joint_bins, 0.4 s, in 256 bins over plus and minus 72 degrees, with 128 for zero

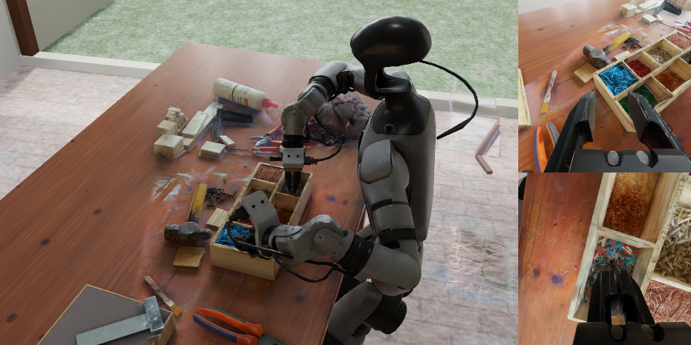R joints -80 -46 71 -25 39 55 45, 209 -11 51, -13 36 -92, 95 30 -1, 4. L joints 23 54 54 -34 -41 51 -52, 223 257 126, 72 -46 -53, -53 -85 1, 39. Camera -68 951 837, 28 -75 -59, -94 -35 0

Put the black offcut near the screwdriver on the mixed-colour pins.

128 128 128 128 128 128 128 0 128 128 128 128 128 128 128 129
